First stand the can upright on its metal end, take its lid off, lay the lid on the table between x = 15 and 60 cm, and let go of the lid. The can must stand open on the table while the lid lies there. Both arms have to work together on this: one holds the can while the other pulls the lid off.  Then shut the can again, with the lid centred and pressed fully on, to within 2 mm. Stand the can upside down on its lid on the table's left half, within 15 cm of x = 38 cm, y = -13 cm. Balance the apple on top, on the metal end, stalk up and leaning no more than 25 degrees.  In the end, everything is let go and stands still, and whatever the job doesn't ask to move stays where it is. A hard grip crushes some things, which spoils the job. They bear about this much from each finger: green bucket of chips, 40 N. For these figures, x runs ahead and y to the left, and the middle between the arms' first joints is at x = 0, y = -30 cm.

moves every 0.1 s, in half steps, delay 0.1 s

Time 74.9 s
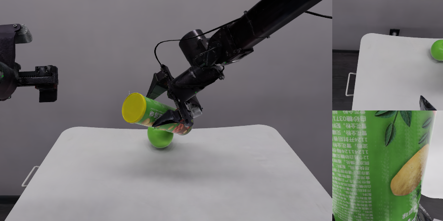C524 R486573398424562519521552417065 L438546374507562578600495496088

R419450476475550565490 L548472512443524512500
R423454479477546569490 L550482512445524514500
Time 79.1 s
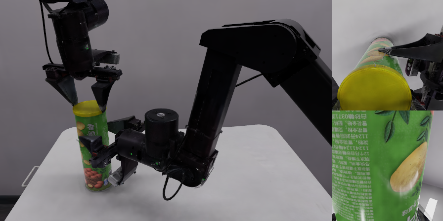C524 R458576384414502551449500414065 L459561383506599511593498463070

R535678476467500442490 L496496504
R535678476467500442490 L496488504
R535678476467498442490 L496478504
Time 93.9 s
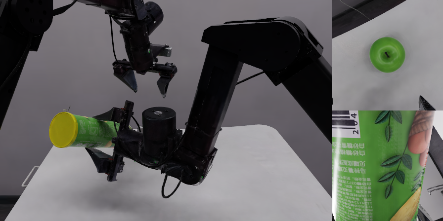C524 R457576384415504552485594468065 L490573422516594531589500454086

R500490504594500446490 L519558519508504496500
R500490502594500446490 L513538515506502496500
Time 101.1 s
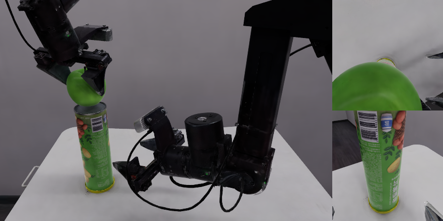C524 R480581371416520550551500586087 L459551384520592535588500452078

L500510502
L500506502
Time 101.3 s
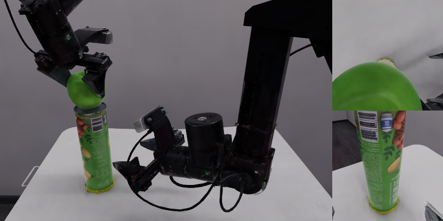C524 R480581371416520550551500586087 L459553384520592535588500452078

L500504500
hold
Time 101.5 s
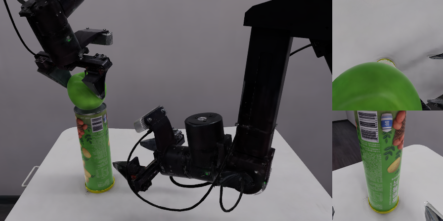C524 R480581371416520550551500586087 L459553384520591535588500452078

hold
L500502500500500500514
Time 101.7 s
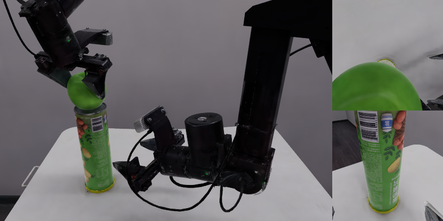C524 R480581371416520550551500586087 L459553384520591535588500452078

L500502500500500500510
L500502500500500500508
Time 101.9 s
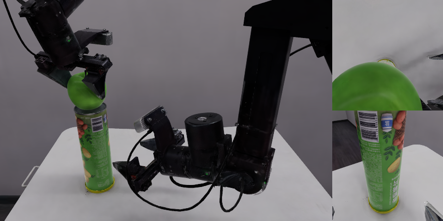C524 R480581371416520550551500586087 L459553384520591535588500452086

hold
hold
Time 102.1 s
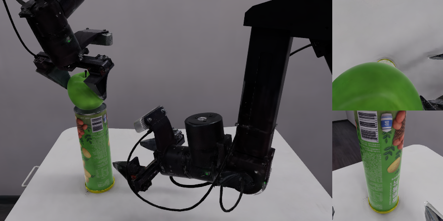C524 R480581371416520550551500586087 L459553384520591536588500452087

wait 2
L498488496
L494474490
L491456482
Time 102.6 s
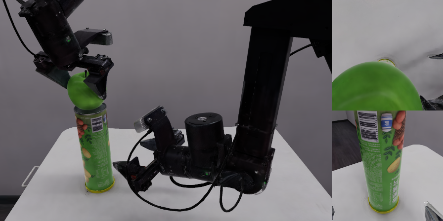C524 R480581371416520550551500586087 L459552384520591536588500452087

L487448475
L476452453506500496500
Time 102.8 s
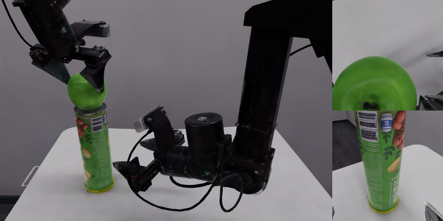C524 R480581371416520550551500586087 L458548382520591536588500452087

L465458432514500493500
L463468428518500491500
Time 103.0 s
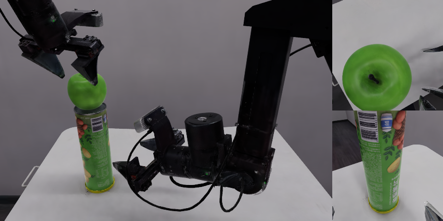C524 R480581371416520550551500586087 L456543377522589540588500452087

L467480436519500489500
L476490455514500493500
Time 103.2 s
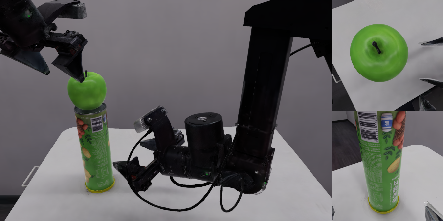C524 R480581371416520550551500586087 L452539371525585546588500453087

L487492471510502494500
L495498488
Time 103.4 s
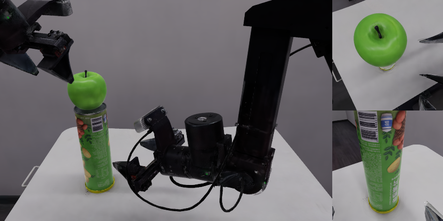C524 R480581371416520550551500586087 L450538366527582551588500453087

L498500496
hold
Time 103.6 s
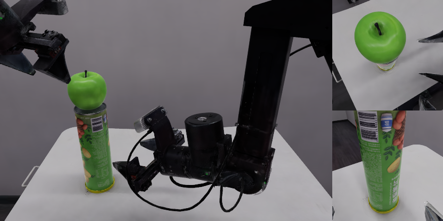C524 R480581371416520550551500586087 L449538365528581552588500452087

hold
hold
